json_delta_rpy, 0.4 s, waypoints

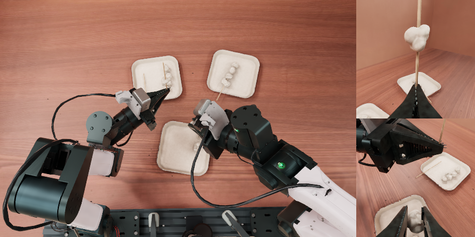R 232 -3 191, 48 71 -52, 82 -57 -3, 17. L 320 69 188, 59 -80 6, -81 -59 2, 1. Camera 19 28 894, 31 1 -95, -2 -100 -2

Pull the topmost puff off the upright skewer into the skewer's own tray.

{"right": {"position": {"x": -23.0, "y": -11.6, "z": -74.9}, "rotation": {"roll": -6.5, "pitch": 3.0, "yaw": 0.2}, "grip": 0.17}, "left": {"position": {"x": -0.5, "y": -0.8, "z": -4.0}, "rotation": {"roll": 0.6, "pitch": 0.2, "yaw": -0.4}, "grip": 0.00}}
